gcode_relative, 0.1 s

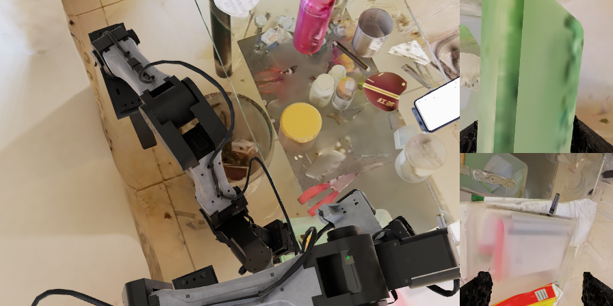R 277 -285 429, 46 13 -88, 86 18 48, 62. L 208 -189 21, 62 -37 -69, -75 -1 -67, 53. Camera 17 -329 1247, 12 31 -94, 94 -35 0

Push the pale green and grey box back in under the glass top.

T1 G91 G1 X0.0 Y0.0 Z0.0 A0.0 B0.0 C0.0 S62.1
T2 G91 G1 X4.0 Y-1.9 Z0.9 A-0.6 B-2.5 C-0.9 S54.2
